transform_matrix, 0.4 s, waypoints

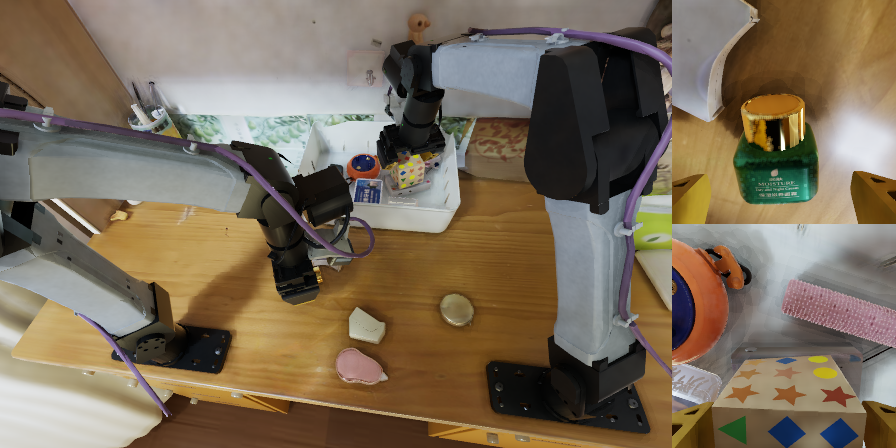R 413 -79 71, 20 8 -98, 36 -93 -1, 68. L 137 104 42, 0 1 -100, -92 -38 0, 67. Camera -103 -35 543, 57 14 -81, 13 -99 -8
right matrix: 0.911 0.363 0.196 0.413 0.353 -0.932 0.083 -0.079 0.212 -0.006 -0.977 0.071; gripper: 0.068
left matrix: 0.380 -0.925 0.002 0.137 -0.925 -0.380 0.009 0.104 -0.007 -0.005 -1.000 0.042; gripper: 0.067

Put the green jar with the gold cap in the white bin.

right matrix: 0.896 0.415 0.158 0.380 0.411 -0.910 0.060 -0.091 0.169 0.011 -0.986 0.119
left matrix: 0.404 -0.915 0.003 0.139 -0.915 -0.404 0.002 0.099 -0.001 -0.004 -1.000 0.024
